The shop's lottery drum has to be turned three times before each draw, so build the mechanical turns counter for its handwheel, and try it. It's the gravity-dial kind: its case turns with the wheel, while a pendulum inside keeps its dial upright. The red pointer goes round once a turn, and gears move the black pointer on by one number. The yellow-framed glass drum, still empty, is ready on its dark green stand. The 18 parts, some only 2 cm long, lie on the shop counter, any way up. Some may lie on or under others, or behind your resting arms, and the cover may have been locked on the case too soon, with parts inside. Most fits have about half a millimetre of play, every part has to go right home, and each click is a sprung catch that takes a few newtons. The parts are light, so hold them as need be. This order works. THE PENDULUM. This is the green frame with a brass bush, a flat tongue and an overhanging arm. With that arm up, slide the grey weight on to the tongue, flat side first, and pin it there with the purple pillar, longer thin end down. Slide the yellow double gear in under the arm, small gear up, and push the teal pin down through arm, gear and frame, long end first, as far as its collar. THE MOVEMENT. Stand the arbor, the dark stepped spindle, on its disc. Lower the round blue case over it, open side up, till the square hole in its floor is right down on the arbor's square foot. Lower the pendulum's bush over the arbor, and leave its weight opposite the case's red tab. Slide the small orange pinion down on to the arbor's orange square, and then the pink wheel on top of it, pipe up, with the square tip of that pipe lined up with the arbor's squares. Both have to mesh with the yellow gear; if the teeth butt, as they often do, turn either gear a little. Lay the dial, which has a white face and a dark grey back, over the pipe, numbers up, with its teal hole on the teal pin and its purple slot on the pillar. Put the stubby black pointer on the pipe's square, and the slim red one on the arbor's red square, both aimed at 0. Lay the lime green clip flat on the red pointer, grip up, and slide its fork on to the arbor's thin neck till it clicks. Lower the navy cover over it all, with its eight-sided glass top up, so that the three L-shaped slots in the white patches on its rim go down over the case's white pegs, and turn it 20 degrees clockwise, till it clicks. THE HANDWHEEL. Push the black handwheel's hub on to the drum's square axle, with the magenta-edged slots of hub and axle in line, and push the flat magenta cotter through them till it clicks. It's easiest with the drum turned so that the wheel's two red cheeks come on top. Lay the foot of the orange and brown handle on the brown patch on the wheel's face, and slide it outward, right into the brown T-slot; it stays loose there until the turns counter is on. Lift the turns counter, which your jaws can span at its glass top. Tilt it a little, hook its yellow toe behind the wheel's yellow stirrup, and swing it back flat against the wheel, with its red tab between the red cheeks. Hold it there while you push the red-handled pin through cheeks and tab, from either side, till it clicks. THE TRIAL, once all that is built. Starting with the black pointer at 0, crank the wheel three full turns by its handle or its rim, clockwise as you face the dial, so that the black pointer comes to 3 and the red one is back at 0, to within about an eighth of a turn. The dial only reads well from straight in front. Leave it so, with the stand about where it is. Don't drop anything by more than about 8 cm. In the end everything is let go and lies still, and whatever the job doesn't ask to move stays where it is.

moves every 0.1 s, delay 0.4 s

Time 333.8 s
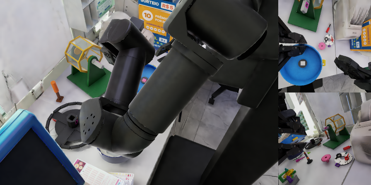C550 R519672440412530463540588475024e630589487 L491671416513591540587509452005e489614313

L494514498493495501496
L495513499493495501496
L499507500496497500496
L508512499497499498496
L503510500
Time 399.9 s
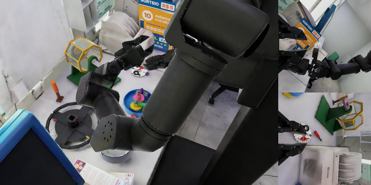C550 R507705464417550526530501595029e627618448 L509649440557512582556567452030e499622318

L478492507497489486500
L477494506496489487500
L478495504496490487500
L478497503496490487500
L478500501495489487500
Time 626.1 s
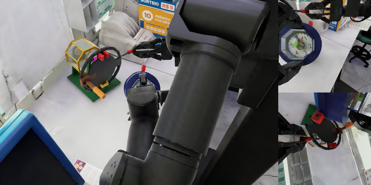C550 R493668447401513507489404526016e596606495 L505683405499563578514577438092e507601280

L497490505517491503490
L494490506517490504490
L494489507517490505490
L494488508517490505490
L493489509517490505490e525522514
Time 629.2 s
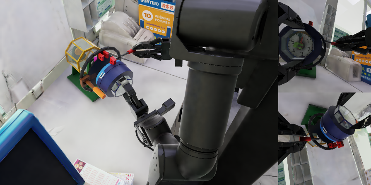C550 R493668447401513507489404526016e596606495 L480678411445480582502597524092e528626303

hold
hold
hold
hold
L498501501
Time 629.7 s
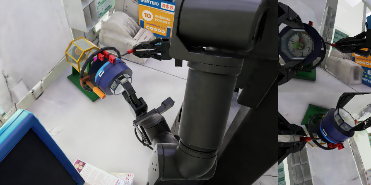C550 R493668447401513507489404526016e596606495 L480676412446478581500597526092e527626304

L495503502
L494504503
L493504503
L494503503
L494503502
L496502501
L498502500
hold
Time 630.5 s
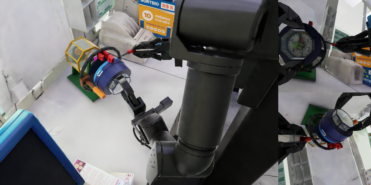C550 R493668447401513507489404526016e596606495 L478677413446478581500596526092e526627305

hold
hold
hold
hold
hold
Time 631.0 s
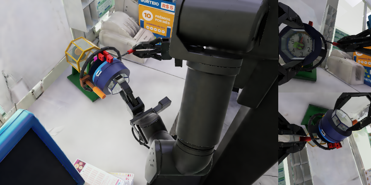C550 R493668447401513507489404526016e596606495 L477677414446478581500597526092e526627306

hold
L498501501
L497501503
L497501503
L498501503
L498501502
L498501502
L498501502
L497500503
L500500500
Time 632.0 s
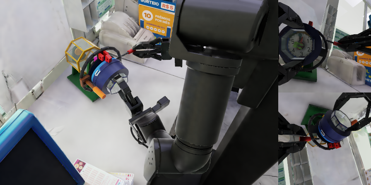C550 R493668447401513507489404526016e596606495 L476678415446478581500596526092e525628307

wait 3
L499501501
L499503501499500499490
L498504501498500498490
L498503502497500497490
L498502501497500497490
L498501501498499498490
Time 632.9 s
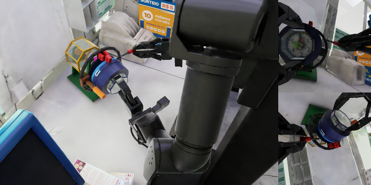C550 R493668447401513507489404526016e596606495 L475678415446478581501597526092e525628307

L498500501497499497490
L498499502496500496490
L497498502496500497490
L498498501496500497490
L498498501497499497490
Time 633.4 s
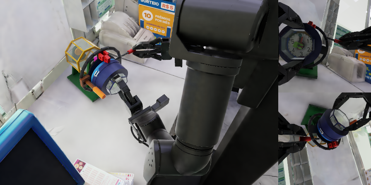C550 R493668447401513507489404526016e596606495 L475679416444485582505597522092e525627306

L498498501497499497490
L498499501497500497490
L498499501497500497490
hold
hold
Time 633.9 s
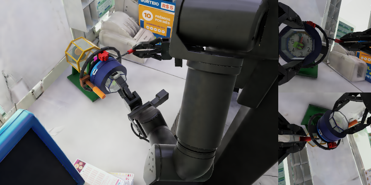C550 R493668447401513507489404526016e596606495 L474678417443493582511598516092e525625302

hold
hold
hold
hold
R489487494501500499490
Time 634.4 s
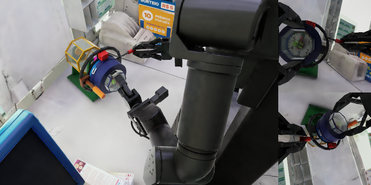C550 R493668447401513507489404526016e596606495 L473678418443497582513598513092e525624301

R479475488
R474470485500499501490
R475477487500499500490
R482487491
R489493493
R493498496
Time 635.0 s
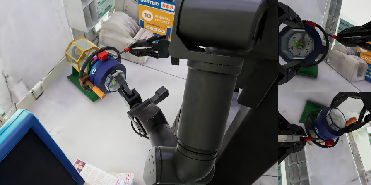C550 R488663445401515507487404524016e594606494 L473678418443497582514598513092e525624300

R492499497
R492499497
R494499498
R496499499
R498499501
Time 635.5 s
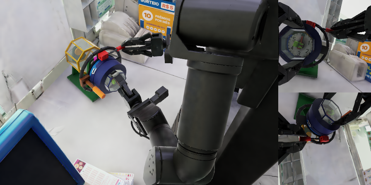C550 R482658441401515506487404524016e590608494 L473678418443497582514598513092e525624300

R498499501
hold
hold
hold
hold
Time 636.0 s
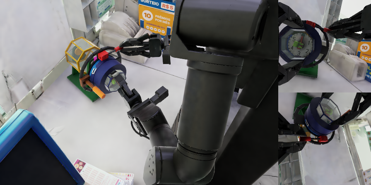C550 R480658440401515506487404524016e588609493 L473678418443497582514598513092e525624300

hold
R500501500501499499490
R499501499
R498500497
R496500495
R495500494
R495500494
R496500496
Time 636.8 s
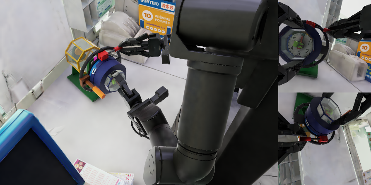C550 R479658440401515506486404523016e587609493 L473678418443497582514598513092e525624300

R496500496
R495500495
R496499496
R496499496
R496499495
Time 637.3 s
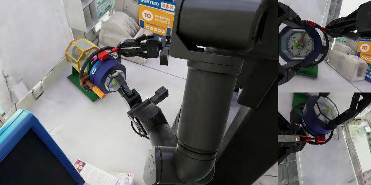C550 R477658438401515506486404523016e585611491 L473678418443497582514598513092e525624300

R496499496
R496499496
R495499495
R496499496
R496499495
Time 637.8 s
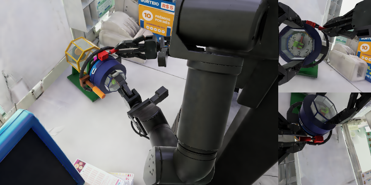C550 R475658436401516506486404523016e584612490 L473678418443497582514598513092e525624300

R495499495
R495499496
R496499495
R495499495
R496499496
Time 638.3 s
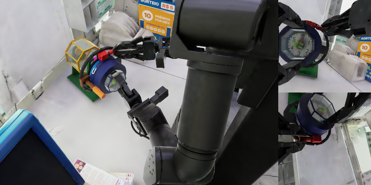C550 R473658434401516506486404523016e582613489 L473678418443497582514598513092e525624300

R498500498
R498500498
R500500500
hold
hold
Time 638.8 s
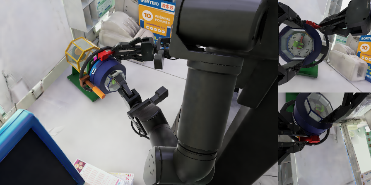C550 R472658433401515506486404523016e580614488 L473678418443497582514598513092e525624300

hold
hold
R499500499
R498500498
R497500498
R497500497
R500500500
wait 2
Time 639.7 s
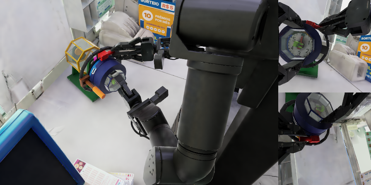C550 R472658433401515506486404523016e580614488 L473678417443497582514598513092e525624300

hold
hold
R500500500500500500514 L500500500500500500514
R500500500500500500513 L500500500500500500512
R500500500500500500511 L500501500500500500510
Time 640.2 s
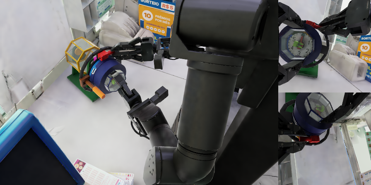C550 R472658433401515506486404523016e580614488 L473678417443497582514598513092e525624300

L502503500500500500505
L502503499
L502503499
L502503499
L501503499
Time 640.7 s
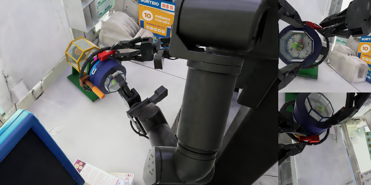C550 R472658433401515506486404523027e580614488 L472677418442496582513598514103e525624301

L500502499
hold
R513498499 L508501489
R526496498 L515501478
R535501503 L513497476496501501500
R536504509 L508492479493502503500
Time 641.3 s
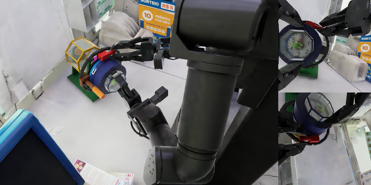C550 R472658433401515506486404523028e581614488 L473678418442497582513598513103e526624300

R528504509 L504490484495502503500
R526505512 L500489487494503504500
R528505517 L496484489491503505500
R532509521 L493481488490503506500
R520506512 L497487493495502504500
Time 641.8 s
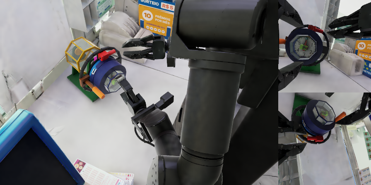C550 R484657435401515506487404523028e589611491 L478676409444500583511599508103e526619292

R507503504 L495487491493503505500
L494482487487505507500
L491480483486506509500
L493482483487507510500
L493487483486508510500
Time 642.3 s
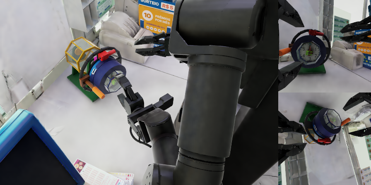C550 R495659442401515506486404523028e597604496 L477670404448507585504600493103e522610283

L492490483486508509500
L491492484487508509500
L491494484487509510500
L491498484487510510500
L490501484488510510500
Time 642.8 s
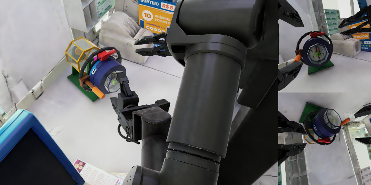C550 R495659442401515506486404523028e597604496 L474663397455521587488595471103e514597274

L490505484488510510460
L490509484488510509460
L489512485488510509460
L488512487490509509460
L490507492494506506468
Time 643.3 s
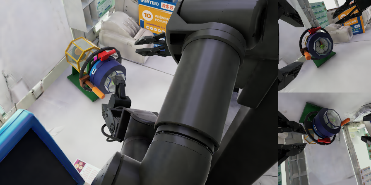C550 R496659442401515506486404523028e597604496 L471663388467537587465581452101e504581270

L492506501497503503479
L493506507499501502490
L493504509500501502500
L495503507
L494503506499500502500
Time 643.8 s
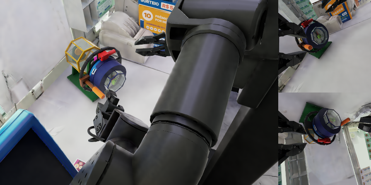C550 R496659442401515506486404523028e597604496 L468669382475548584449567446041e501576270

L495504506
L495502507500501501500
L495502506
L495500504
L497499502
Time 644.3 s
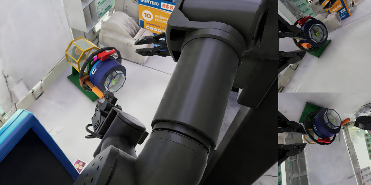C550 R496659442401515506486404523028e597604496 L467672385475549583447565446035e502580271

L498499501
L498499501
hold
hold
hold
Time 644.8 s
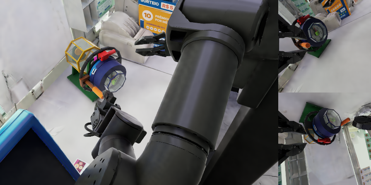C550 R496659442401515506486404523028e597604496 L466673386476549583446564446035e502583272

hold
L500501503
L499503505
L498504506499500501500
L497503505
L498502505
L498503505
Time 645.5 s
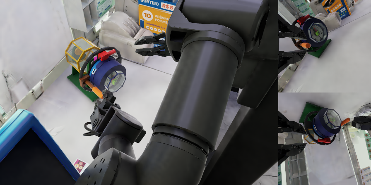C550 R496659442401515506486404523028e597604496 L466673387476549584446564446035e502584272

L498504506
L498503505
L498503505
L498504505500501500500
L498504506
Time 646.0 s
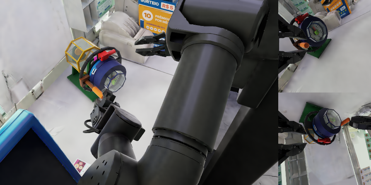C550 R496659442401515506486404523028e597604496 L465675390475550583445563446035e503587274

L498502505
L499502505
L499504505
L499505506
L499504505
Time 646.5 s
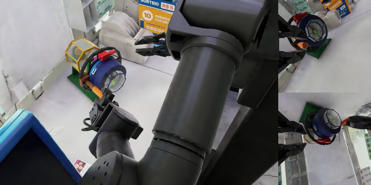C550 R496659442401515506486404523028e597604496 L464677392476550583444563446035e503590275

L500502502500500500475
L500501500500500500475
L501501500500500500482
L501501500500500500490
L501501500500500500490
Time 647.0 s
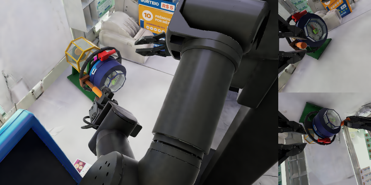C550 R496659442401515506486404523028e597604496 L463678395476549584444563447032e503593277

L501501500500500500490
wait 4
L503486502
L506471504
L510462510
L515463514
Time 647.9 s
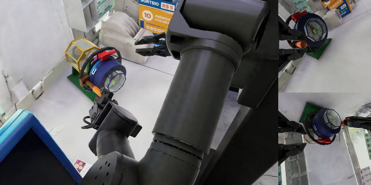C550 R496659442401515506486404523028e597604496 L463678395476549584444563447021e503593277

L520468520
L524472523
L527478526
L530482529
L520489519
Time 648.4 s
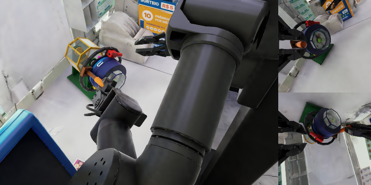C550 R496659442401515506486404523028e597604496 L467666398475550583445563445021e501587275

L519496518
L524500523
L519499518
L517505516
L522510521e516529514
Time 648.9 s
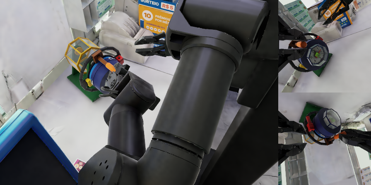C550 R496659442401515506486404523028e597604496 L477658408475550583444563446021e502591276

L518508516e513522511
L515512514
L517520516
L513515512
L510519509
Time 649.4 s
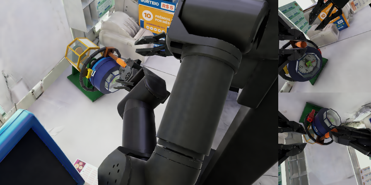C550 R496659442401515506486404523028e597604496 L486661417476550583443562446021e506602281

L511527510
L508520507
L504522503
L504531502
L503524501
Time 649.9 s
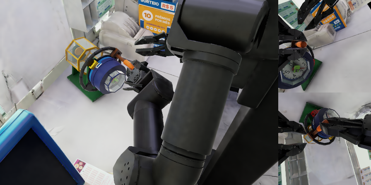C550 R496659442401515506486404523028e597604496 L492668423476549584443563447021e511611287

L499524497
L496531495
L497525494
L493523490
L488528486
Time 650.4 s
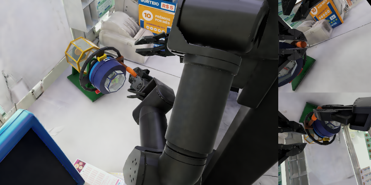C550 R496659442401515506486404523028e597604496 L494682426476549584444564447021e515617292

L490524488
L486521484
L482521481
L484519482
L480514479
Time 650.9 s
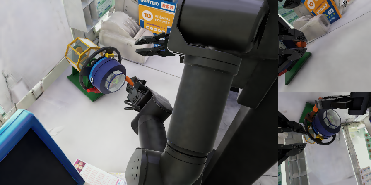C550 R496659442401515506486404523028e597604496 L491693423476548584444564448021e517619294

L477511476
L479511478
L478505478
L475501475
L477501478
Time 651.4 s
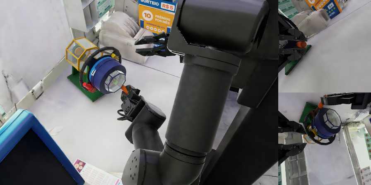C550 R496659442401515506486404523028e597604496 L485700416477548585444565448021e515618294

L478495480e497490490
L478489478e495487487
L481491482
L484485485
L482478482
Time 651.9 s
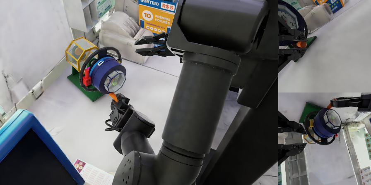C550 R496659442401515506486404523028e597604496 L475701407477549584444564447021e512614290

L481469482
L485466486
L491462491
L495460495
L502460501
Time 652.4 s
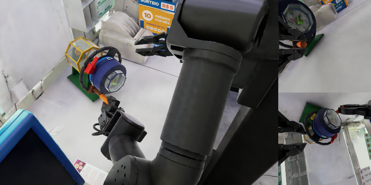C550 R496659442401515506486404523028e597604496 L466693398476549583445564446021e509606284

L506460506
L512462512
L517463516
L522467521
L525471523
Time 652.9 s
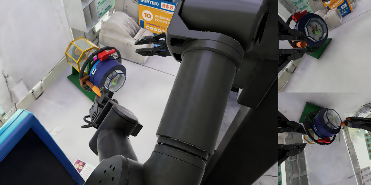C550 R496659442401515506486404523028e597604496 L463675395475550583445563445021e504593276

L527477526
L529483528
L520490519
L519496518
L523499523
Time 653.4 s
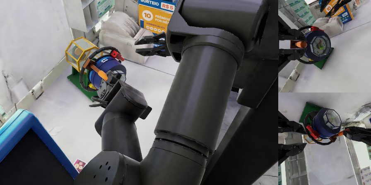C550 R496659442401515506486404523028e597604496 L471661402475551583444562445021e503589274

L519499518e511522509
L517505517e513522510
L521510521
L516507516
L514512513
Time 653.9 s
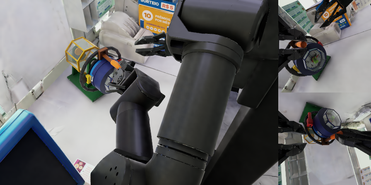C550 R496659442401515506486404523028e597604496 L482659413476550583444563446021e506598278

L517520516
L513515512
L510518509
L510527510
L508521507
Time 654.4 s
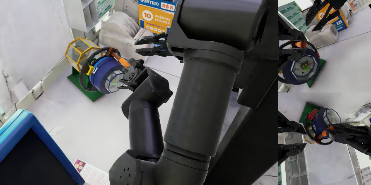C550 R496659442401515506486404523028e597604496 L490664421476549584444563447021e512608284

L504522504
L503530503
L502523501
L499523497
L496531495
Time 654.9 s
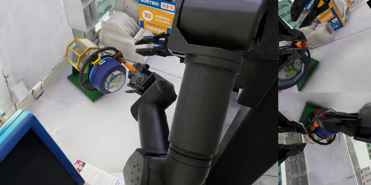C550 R496659442401515506486404523028e597604496 L494674425476549584444563447021e517615290

L496525494
L492523491
L488528487
L490523488
L486519485
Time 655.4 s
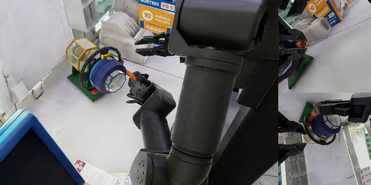C550 R496659442401515506486404523028e597604496 L494687425476548584444564447021e519619293

L482520481
L483518482
L480514479
L476512476
L479511479
